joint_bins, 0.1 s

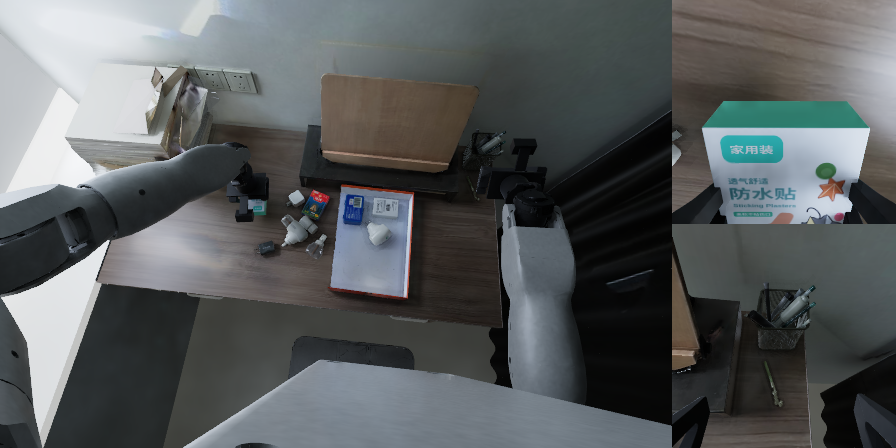R joints 6 -8 -1 97 0 -39 -1, 595 -297 234, 79 -10 -61, -1 -99 15, 89. L joints 45 46 -86 -66 -62 -40 36, 533 347 69, -1 1 -100, -15 99 1, 60. Torso joints -61. Base. Head 5 69. Camera 155 64 945, 35 4 -94, 10 -99 -1

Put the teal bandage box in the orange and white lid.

128 128 128 128 128 128 128 253 131 131 123 111 136 135 140 155 128 128 128 128 128 128
